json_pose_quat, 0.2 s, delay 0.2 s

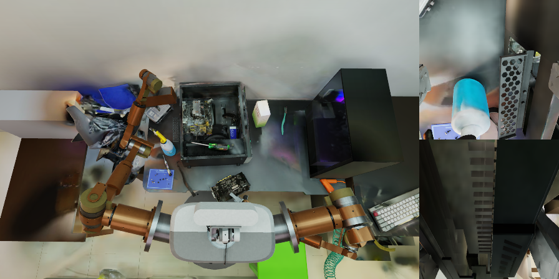R 113 -82 34, 63 77 -2, -1 -1 -100, 36. L 541 274 228, -7 -14 -99, 7 -99 14, 64. Camera -2 42 1373, 31 0 -95, 1 -100 0
{"right": {"position": [0.113, -0.082, 0.034], "rotation": [0.661, -0.671, 0.241, -0.235], "gripper": 0.036}, "left": {"position": [0.541, 0.274, 0.228], "rotation": [0.071, 0.996, 0.033, -0.036], "gripper": 0.064}}

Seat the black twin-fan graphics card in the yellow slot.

{"right": {"position": [0.114, -0.077, 0.040], "rotation": [0.666, -0.668, 0.235, -0.235], "gripper": 0.000}, "left": {"position": [0.541, 0.275, 0.228]}}
